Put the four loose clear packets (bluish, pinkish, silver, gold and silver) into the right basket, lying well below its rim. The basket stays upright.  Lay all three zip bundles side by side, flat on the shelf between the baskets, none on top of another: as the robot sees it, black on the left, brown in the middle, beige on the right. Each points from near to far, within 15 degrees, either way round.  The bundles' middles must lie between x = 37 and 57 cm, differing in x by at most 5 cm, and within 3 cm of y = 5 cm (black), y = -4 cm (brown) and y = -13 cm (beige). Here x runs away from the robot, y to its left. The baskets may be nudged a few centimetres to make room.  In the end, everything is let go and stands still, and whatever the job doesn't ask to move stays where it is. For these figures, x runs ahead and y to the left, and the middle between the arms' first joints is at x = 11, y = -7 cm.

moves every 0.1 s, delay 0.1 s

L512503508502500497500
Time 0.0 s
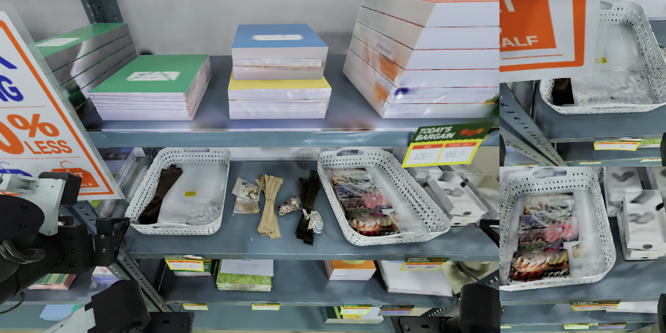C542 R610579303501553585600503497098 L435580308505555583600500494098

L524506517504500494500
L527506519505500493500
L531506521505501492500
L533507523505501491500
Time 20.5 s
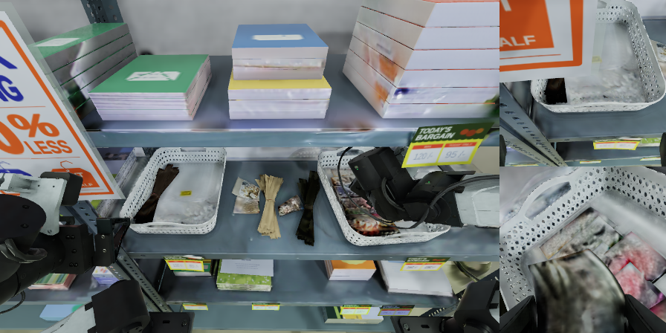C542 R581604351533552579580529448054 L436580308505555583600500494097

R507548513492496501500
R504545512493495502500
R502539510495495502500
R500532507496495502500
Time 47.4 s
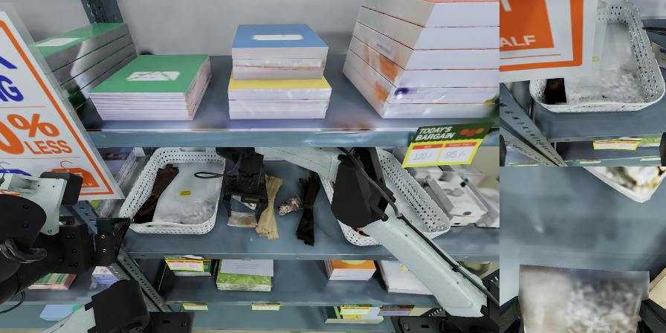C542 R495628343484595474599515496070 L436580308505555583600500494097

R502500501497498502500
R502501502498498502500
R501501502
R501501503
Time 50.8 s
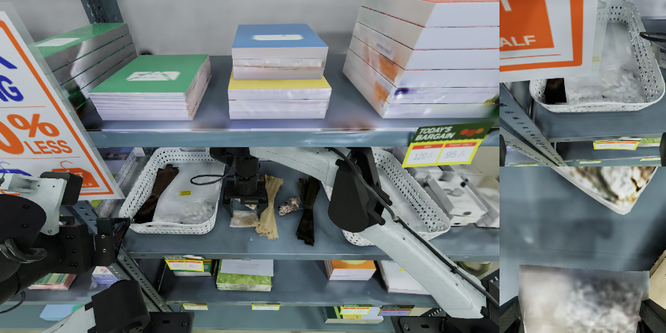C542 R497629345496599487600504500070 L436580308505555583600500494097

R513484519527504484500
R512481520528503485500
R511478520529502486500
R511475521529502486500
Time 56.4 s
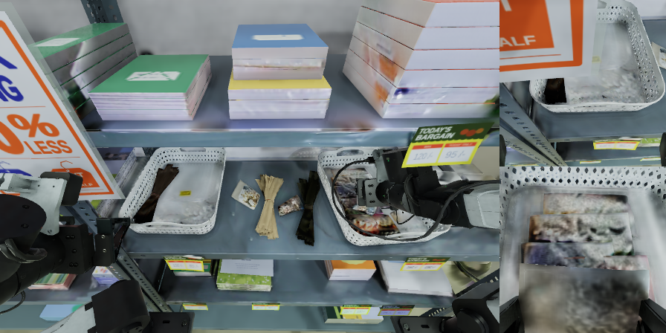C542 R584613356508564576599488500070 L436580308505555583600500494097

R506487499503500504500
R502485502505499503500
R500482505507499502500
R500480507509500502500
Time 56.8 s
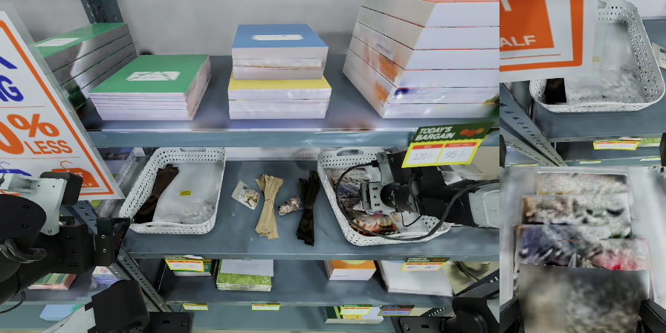C542 R586616354507569572599490501070 L436580308505555583600500494097

R500479508510500502500
R500478508510501502500
R500481508509501502500
R500487507507501501500
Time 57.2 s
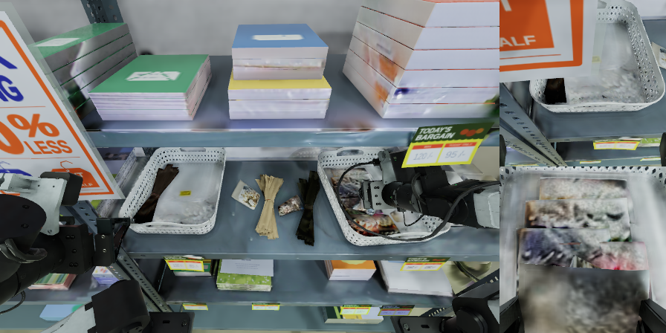C542 R586613354505567574600491501070 L436580308505555583600500494097

R500492506505501501500
R501495504503501500500
R502497502
R502499501
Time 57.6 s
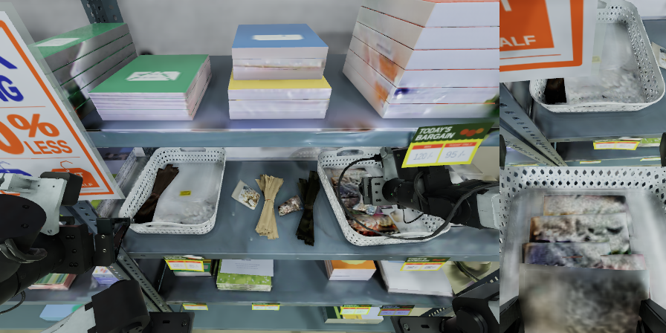C542 R585611355505564577600492501070 L436580308505555583600500494097

hold
hold
hold
hold
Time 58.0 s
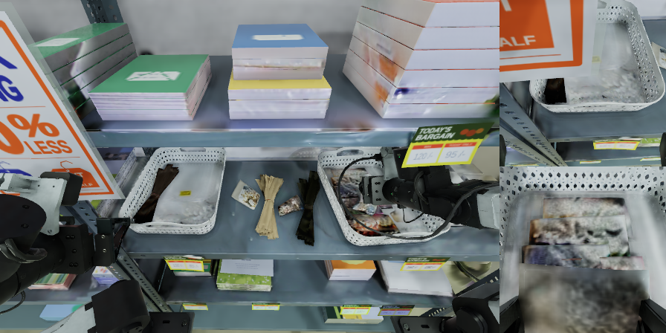C542 R585611356505563577600492500070 L436580308505555583600500494097

hold
hold
R500511490492498501500
R500520481484495502500
R498529473476493504500
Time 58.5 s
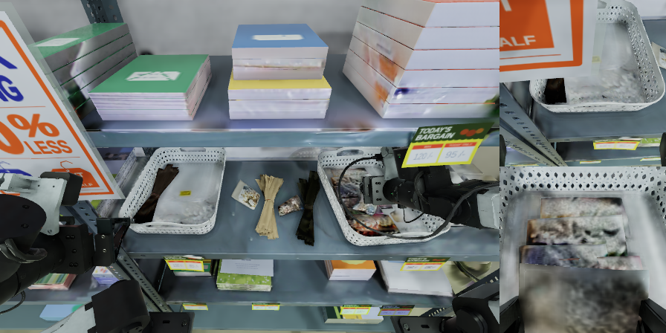C542 R586611355506564576600491499070 L436580308505555583600500494097

R494531470473491505500
R490525474477491506500
R489526474478492505500
R489526474479493505500
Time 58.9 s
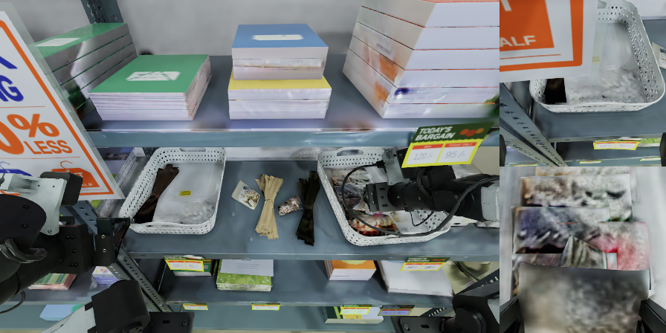C542 R587617350502576564600494504070 L436580308505555583600500494098

R490524476480494505500
R491520479482494504500
R492518482484495504500
R492514484487495504500
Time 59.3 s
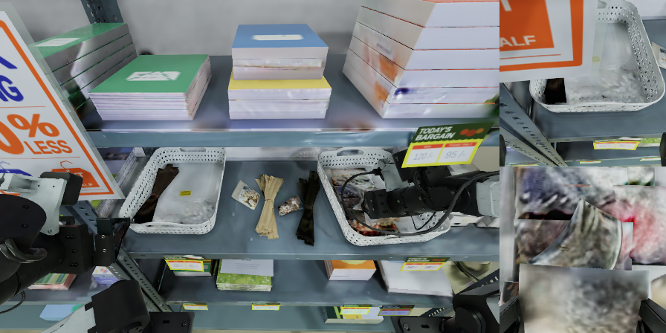C542 R586621346498584554600497508070 L436580308505555583600500494098

R493514486488496504500
R493514487488497504500
R494513489489497503500
R494511490491497503500
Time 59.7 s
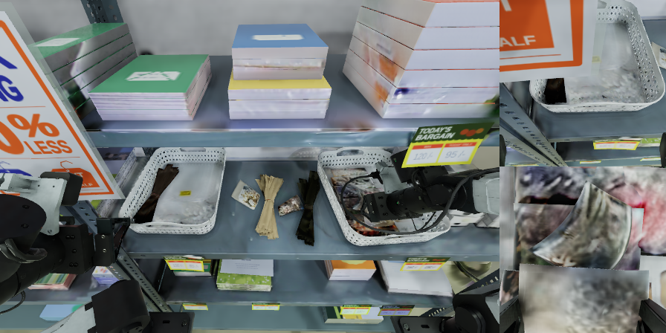C542 R586624344496587549600499510070 L436580308505555583600500494098

R494508491492497503500
R494507491493498503500
R494504492494498503520
R494502493495498503520
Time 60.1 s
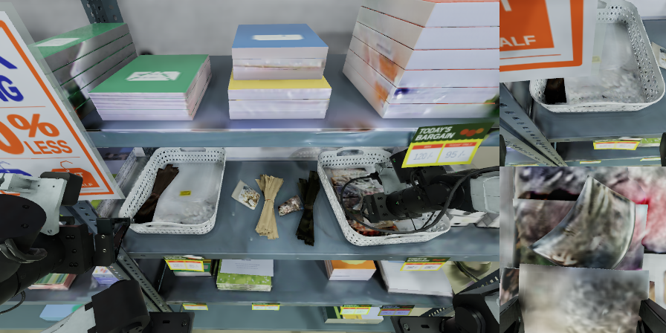C542 R586624344495587548599500510070 L436580308505555583600500494098

R495502493495498502513
R496502494496498502500
R496502494496499502500
R496503494496499502500
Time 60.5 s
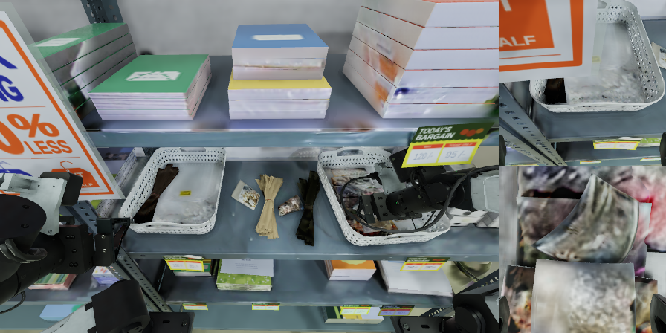C542 R585624344494588547599501511089 L436580308505555583600500494098

R496503494496499502500
R496503494496499502500
R497502495496499502500
R498502496497499501500
R499502497
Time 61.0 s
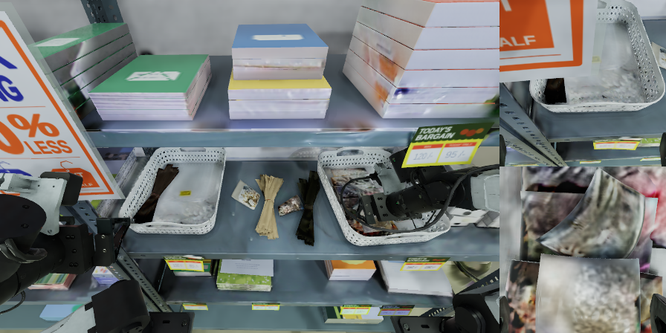C542 R584624343493589545599502512089 L436580308505555583600500494098

R500503498
R500502499
hold
hold
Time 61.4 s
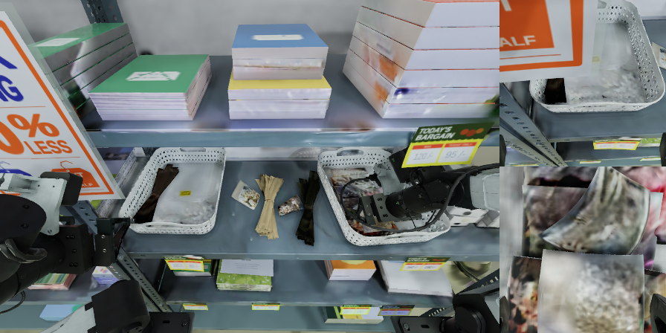C542 R584625342492590544599503512089 L436580308505555583600500494098

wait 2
R502487504507502500500
R503475507513504499500
R505466514520507498500
R507463519524511496500
R508467522525514494494
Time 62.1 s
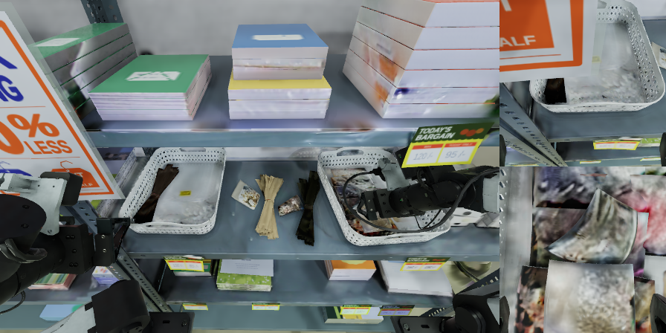C542 R584618344493584553599502511089 L436580308505555583600500494098

R508470522526517494494
R505470521526519493500
R502467519526521493500
R491468514524520491500
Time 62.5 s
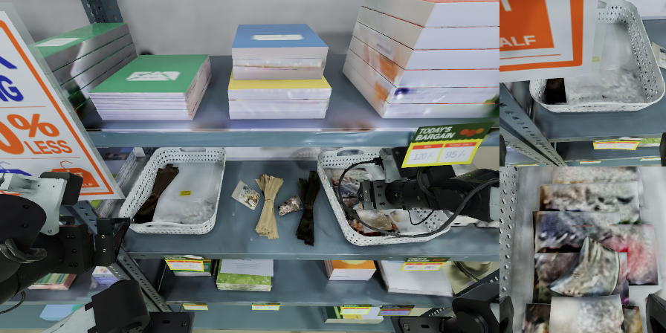C542 R582610349503573569600493502084 L436580308505555583600500494098

R484471508522519490500
R475478504518515490500
R473481502516513491500
R473485499513511491500
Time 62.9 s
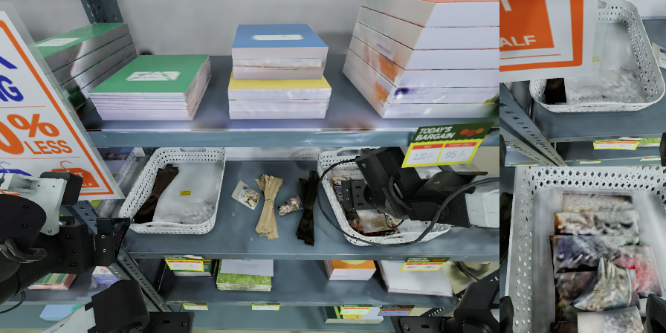C542 R572606350515562577598482495084 L436580308505555583600500494098

R486489499510510494500
R487493495507508492500
R484497492506506490500
R473500489504503487500
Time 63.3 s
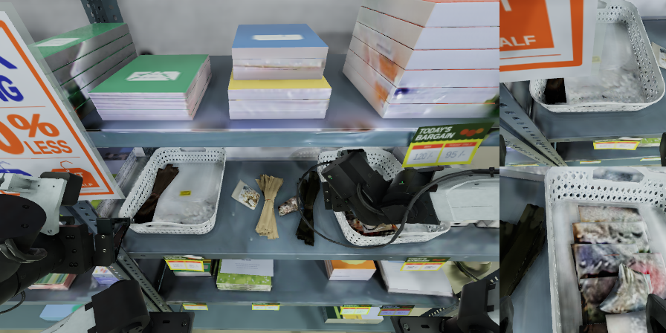C542 R562605349521556580597476492084 L435580308505555583600500494098

R482500491504503490500
R485499491504504489500
R483498491504504488500
R473500490503502486500
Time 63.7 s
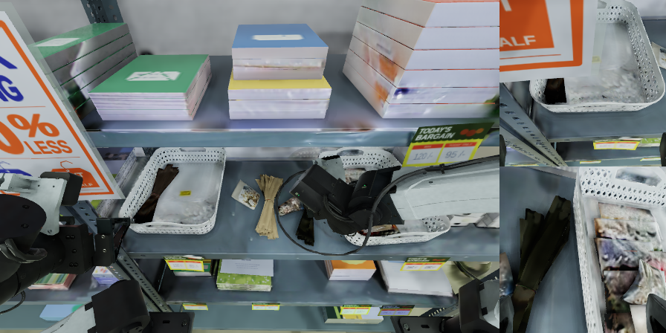C542 R551607347524556580594467495084 L435580308505555583600500494098

R470501488502501485500
R473500489502502484500
R477499491503503485500
R477499493503502484500
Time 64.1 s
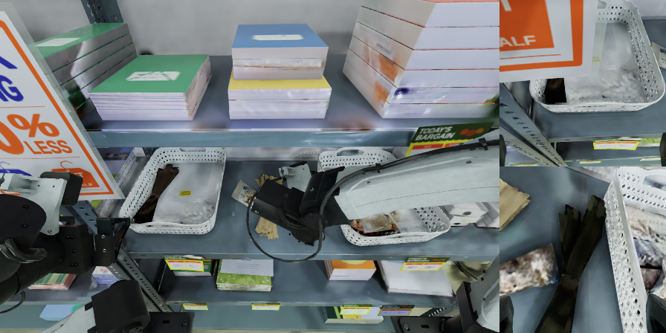C542 R535609344526555579591458499084 L435580308505555583600500494098

R477499493502502484500
R485497495503502485500
R484497496502502485500
R484498496501501484500
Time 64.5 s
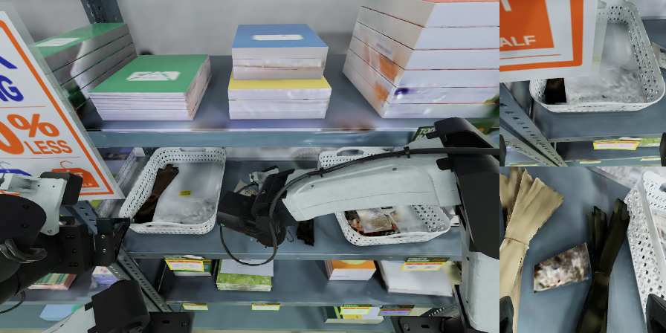C542 R523611343531555577587451499084 L435580308505555583600500494098

R478499500500501483500
R479501501499501483500
R485502504496501483500
R489503506494501483500
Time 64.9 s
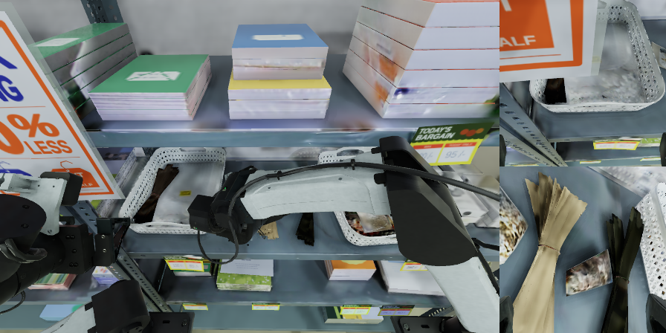C542 R511611344535555576584446500084 L435580308505555583600500494098

R493506509491500486500
R494510511488499487500
R499516517483498489500
R500520522479497491500
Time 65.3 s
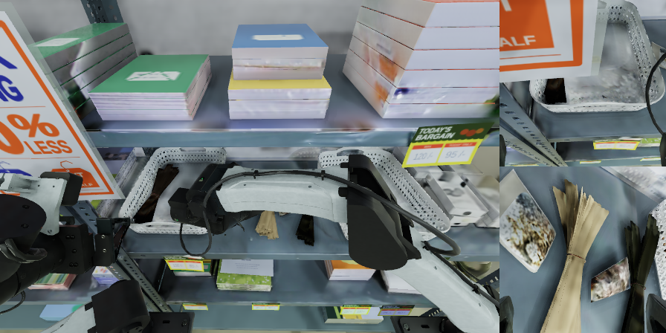C542 R502612348536559572583444504084 L435580308505555583600500494098

R503523523476495494500
R503526521475494497500
R504524514475491499500
R503522509476489500500
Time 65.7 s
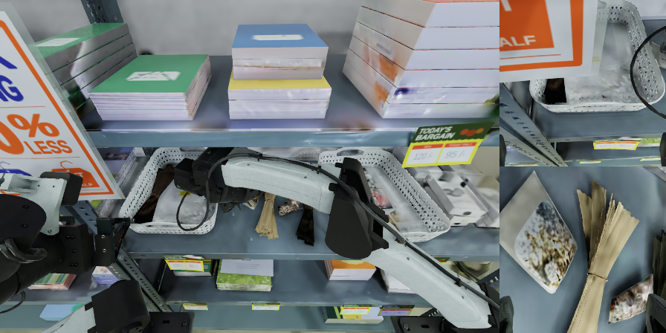C542 R500616358531574559586451516084 L435580308505555583600500494098

R502521505476486501500
R497518506478485504500
R494515507480483506500
R492511508482483508500
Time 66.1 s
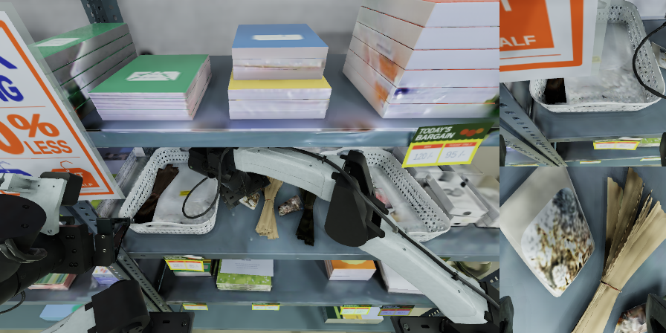C542 R500622361523587543585460536084 L435580308505555583600500494098

R490509509483482510500
R490506508484481511500
R488503510486480512500
R487500510489480513500
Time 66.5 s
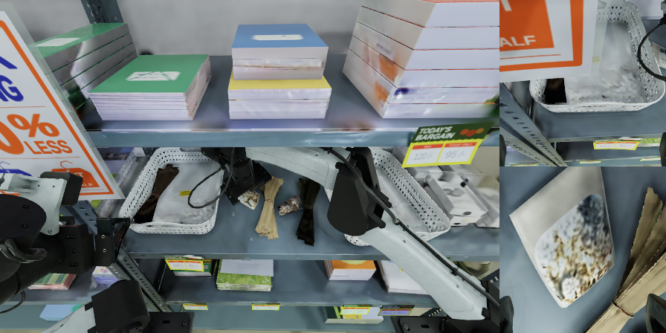C542 R499626364509596528581476554084 L435580308505555583600500494098

R488498507493484511500
R490499506494486510500
R492498504495487509500
R493495506496487509500
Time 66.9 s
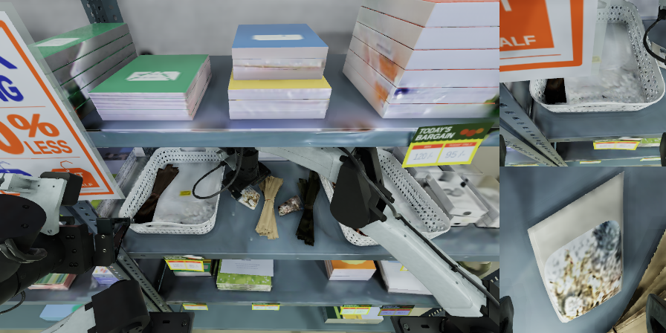C542 R497627367496598520575490566084 L435580308505555583600500494098

R495494506497490507500
R498492506498492506500
R500492506499493505500
R501496503499494503500
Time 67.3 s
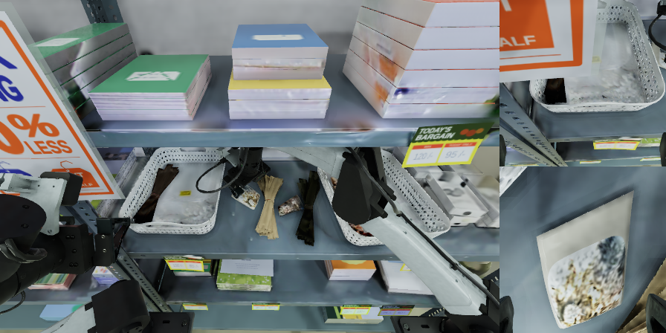C542 R496626369488598516569497572084 L435580308505555583600500494098

R501496503500496502500
R500496501500497502500
R500496500
R500496500
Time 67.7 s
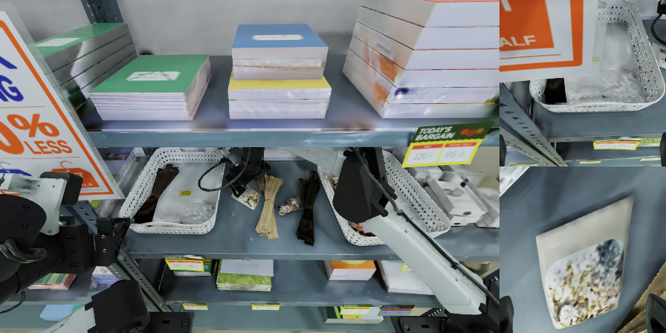C542 R496626369486598514567499574084 L435580308505555583600500494098

R501494501
R500490502
R499488503
R499490502
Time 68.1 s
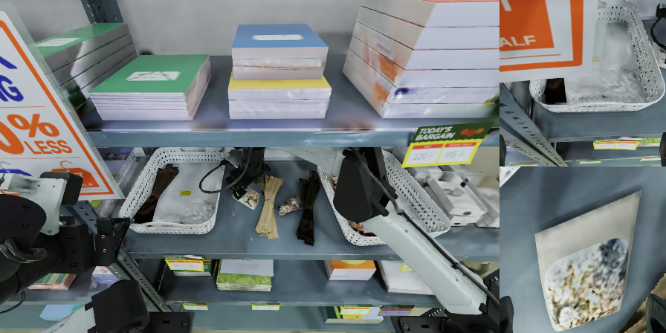C542 R497627369486598513566500575084 L435580308505555583600500494098

R499494501
hold
R501503499
R501503499
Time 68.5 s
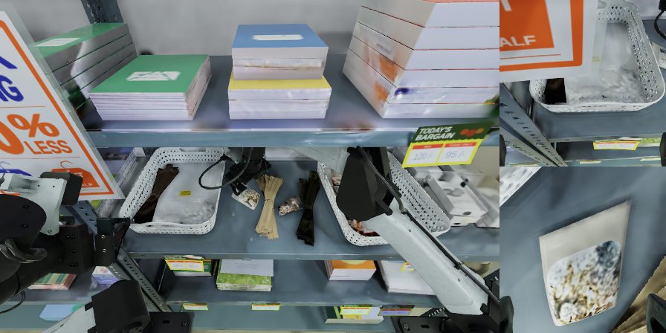C542 R496624370484598515566499575084 L435580308505555583600500494098

R501503499
R500502500
R500502500
hold
R500502500
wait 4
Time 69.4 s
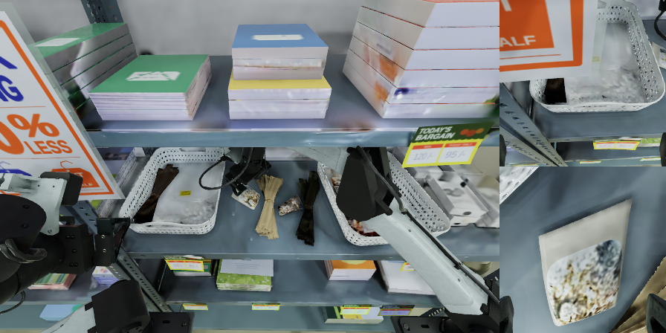C542 R496624370484598515566499575084 L435580308505555583600500494098

R501503499
R501504498
R502505498
R502505498
R501508498
R501511498498500498500
R501513499
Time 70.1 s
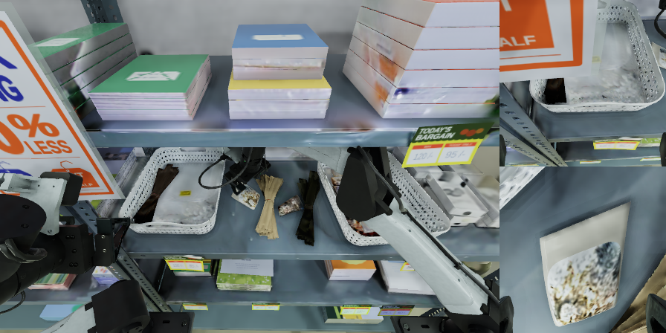C542 R496624370483597515566499575084 L435580308505555583600500494098

R501514499
R500517500
R501520499498500497500
R501523499498500497500
R501524499498500497500
R500523500498500498500
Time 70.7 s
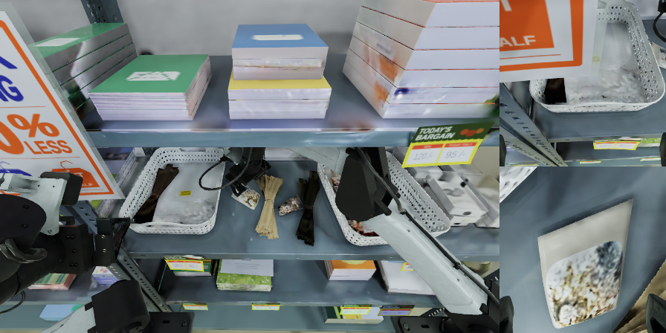C542 R496625370484598514566500575084 L435580308505555583600500494098

R500524500
R500526500498500498500
R500526500498500497500
R499524501
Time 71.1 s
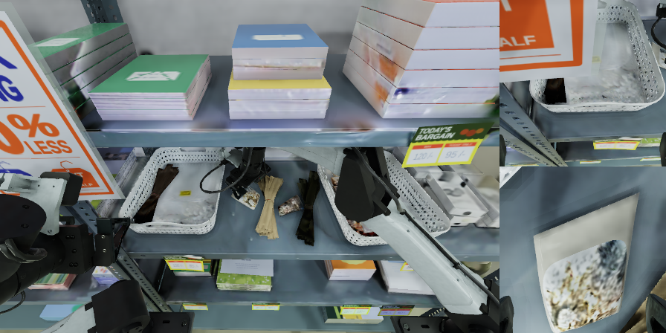C542 R497628369486598513566500575084 L435580308505555583600500494098

R499523501
R499520501
R499520501499500499500
R499517501499500498500
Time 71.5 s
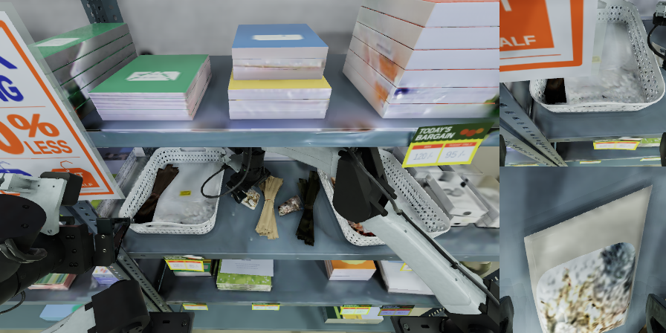C542 R497633369488599511566500575084 L435580308505555583600500494098

R498513502
R499515501
R502517498
R502519497498500497500
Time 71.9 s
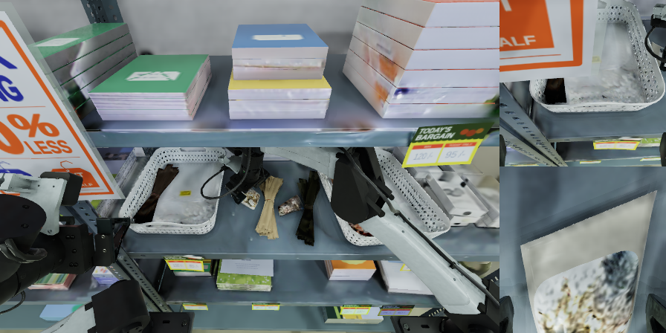C542 R496634370487598512566500575084 L435580308505555583600500494098

R503521497497500497500
R502518498498500498500
R502519498498500497500
R503521497498500497500
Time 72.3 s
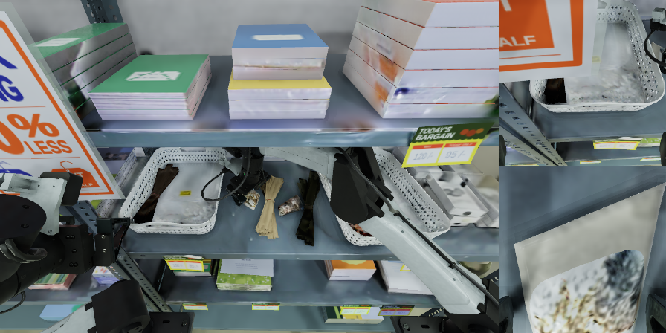C542 R497636369488599511566500575084 L435580308505555583600500494098

R500500500500500500500
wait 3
R500501500500500500494
R499501500500500500494
R500500500500500500488
R500501500500500500488
R499501500500500500488
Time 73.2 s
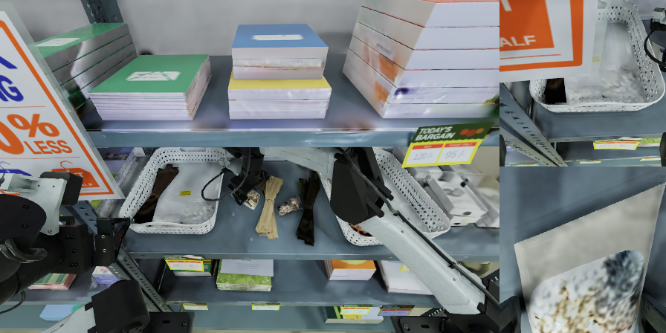C542 R497636369488599511566500575071 L435580308505555583600500494098

R500501500500500500488
R500501500500500500488
R500501500500500500488
R500501500500500500488
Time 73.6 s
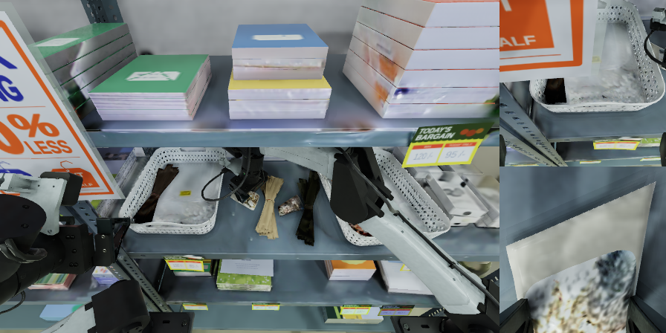C542 R497636369488599511566500575059 L435580308505555583600500494098

R500501500500500500494
R500501500500500500494
R499492501501500501494
R497483502502500502504
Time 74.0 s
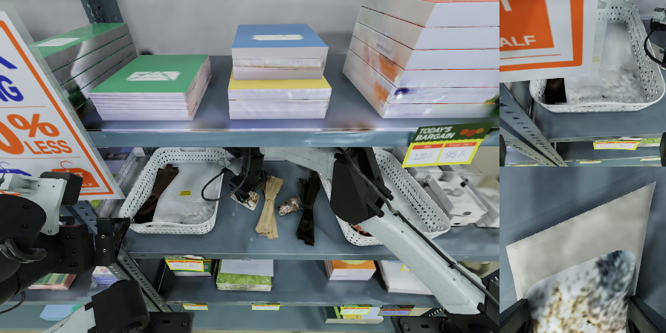C542 R497636369488599511566500575059 L435580308505555583600500494098

R496474504503500503500
R494465505504500504500
R496472504503500503500
R500486499
R505503495497500497500
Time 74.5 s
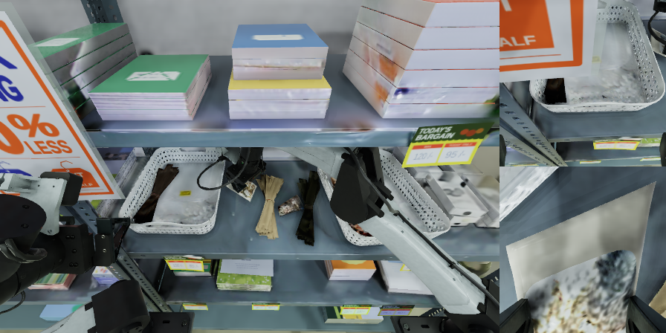C542 R494626372482597517566499575059 L435580308505555583600500494098

R505507495497500497500
R503506497
R503506497
R503506497
